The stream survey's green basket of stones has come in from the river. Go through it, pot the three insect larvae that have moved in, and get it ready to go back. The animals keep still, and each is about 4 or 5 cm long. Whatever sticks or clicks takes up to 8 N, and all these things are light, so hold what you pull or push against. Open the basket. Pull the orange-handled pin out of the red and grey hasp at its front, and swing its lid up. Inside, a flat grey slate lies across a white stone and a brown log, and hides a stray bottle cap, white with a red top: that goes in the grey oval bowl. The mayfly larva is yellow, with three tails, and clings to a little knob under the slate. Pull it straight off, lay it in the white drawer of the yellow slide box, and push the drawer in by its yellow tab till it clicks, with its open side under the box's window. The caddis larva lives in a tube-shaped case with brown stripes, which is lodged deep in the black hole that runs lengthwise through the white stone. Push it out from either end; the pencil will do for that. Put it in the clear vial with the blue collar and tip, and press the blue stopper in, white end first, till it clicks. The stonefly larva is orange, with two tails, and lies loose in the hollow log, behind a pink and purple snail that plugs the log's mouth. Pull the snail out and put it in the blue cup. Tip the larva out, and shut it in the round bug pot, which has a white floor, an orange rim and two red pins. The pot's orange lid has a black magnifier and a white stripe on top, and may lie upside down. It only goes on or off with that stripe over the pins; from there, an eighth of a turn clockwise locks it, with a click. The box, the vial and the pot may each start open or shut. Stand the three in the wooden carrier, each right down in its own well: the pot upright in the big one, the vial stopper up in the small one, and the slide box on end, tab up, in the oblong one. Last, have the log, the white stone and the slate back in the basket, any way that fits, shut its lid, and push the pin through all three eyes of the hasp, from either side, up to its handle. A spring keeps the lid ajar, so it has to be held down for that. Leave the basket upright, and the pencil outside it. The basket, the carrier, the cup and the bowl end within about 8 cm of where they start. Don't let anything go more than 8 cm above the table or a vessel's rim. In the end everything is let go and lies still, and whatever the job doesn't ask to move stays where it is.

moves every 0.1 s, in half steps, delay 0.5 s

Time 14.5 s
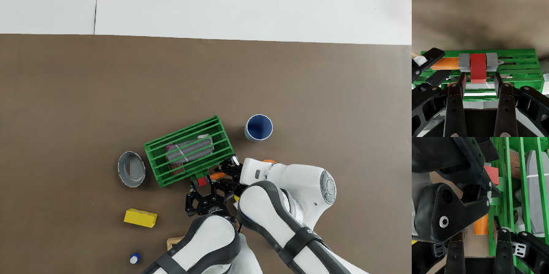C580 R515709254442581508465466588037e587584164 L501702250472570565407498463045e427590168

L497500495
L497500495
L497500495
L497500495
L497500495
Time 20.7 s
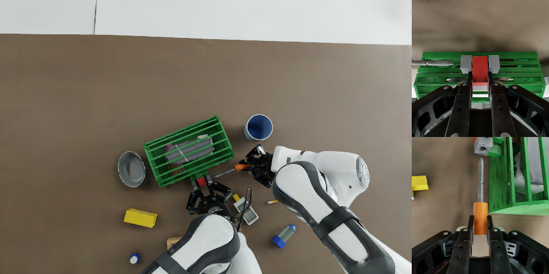C580 R535710262442581508465466587020e591584166 L502703250473571565407500462023e428590168

R507494503
R504496502
hold
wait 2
R496498498
R496498498
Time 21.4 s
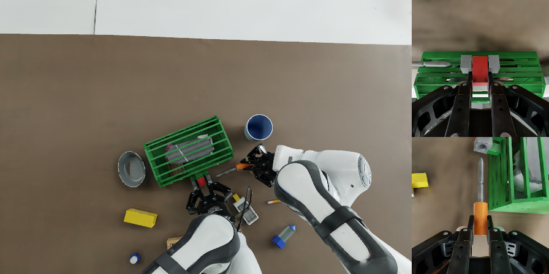C580 R536709262442581509464466587020e591584166 L502703250473571565407499462023e428590168

R496498498
hold
hold
hold
hold
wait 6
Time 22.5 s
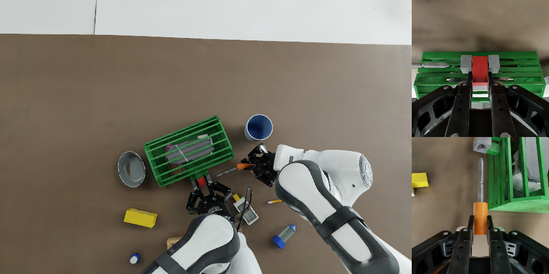C580 R536709262442581509465466587020e592584166 L502703250473571565407499462023e428590168

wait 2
R525484499 L500502500502500499517
R549466496 L500502500502500499517
R560458495 L500502500502500499517
R555434498498506501490 L507500484501500497512
R539418500496510500490 L518496471
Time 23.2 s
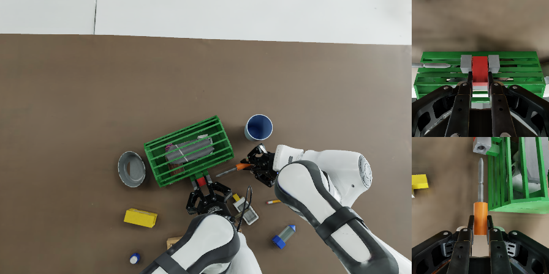C580 R536709262442581508465466587020e592584165 L502703250473571565407499462023e428590168

R524406502493514500490 L525492457
R514426501496510500490 L525494460
R516428516493518500490 L523500456
R523432531487524498490 L521508453503496498500
R526434540485528498490 L521512450503494498500
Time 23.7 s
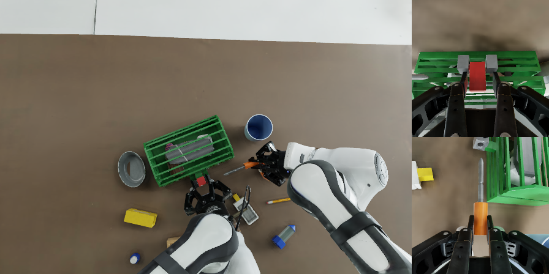C580 R542703263443582509465467588020e594583161 L500703250473571565407499463040e427590168

R531442560485530498490 L522524454506494499469
R536452576486532499490 L521534464509494499469
R540464583484532500490 L520544474509494499469
R542484594484530500490 L521554480509494499474
R543500603483530499490 L525560483509496499489
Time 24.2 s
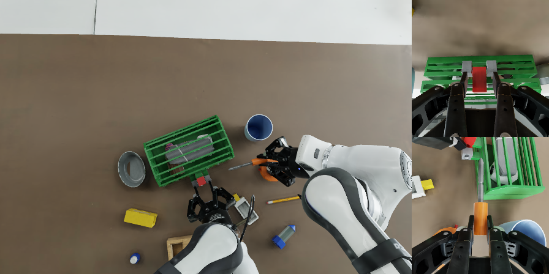C580 R544688265446583511475472593020e596580153 L503703245474570566406498465040e427590166

R542512610483530499490 L526562485510496501491
R529518588486522499490 L525548487509496499500
R527522589488522500490 L525532492506496499500
R531522591488524500490 L526518496505496497500
R536522600486528499490 L526508501504494495500
